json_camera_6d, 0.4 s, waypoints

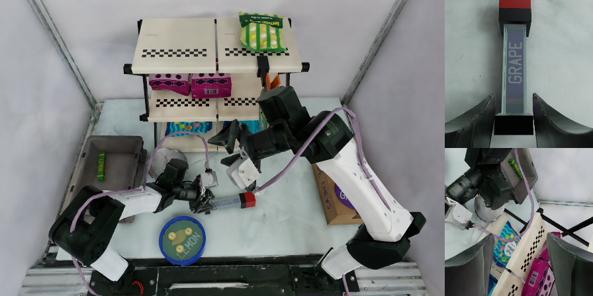R -8 11 632, -86 34 38, -48 -76 -44, 60. L -32 185 933, 86 20 47, 19 73 -65, 39. Camera 925, 1 -56 -83
{"right": {"position": [-0.008, 0.011, 0.632], "rotation": [-0.140, 0.559, -0.817, -0.485, -0.758, -0.436], "gripper": 0.060}, "left": {"position": [-0.032, 0.185, 0.933], "rotation": [0.477, -0.650, -0.592, 0.188, 0.733, -0.654], "gripper": 0.039}}

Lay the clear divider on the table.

{"right": {"position": [-0.008, 0.011, 0.632], "rotation": [-0.140, 0.561, -0.816, -0.485, -0.757, -0.437], "gripper": 0.060}, "left": {"position": [-0.022, 0.151, 0.929], "rotation": [0.440, -0.598, -0.670, 0.204, 0.794, -0.573], "gripper": 0.028}}
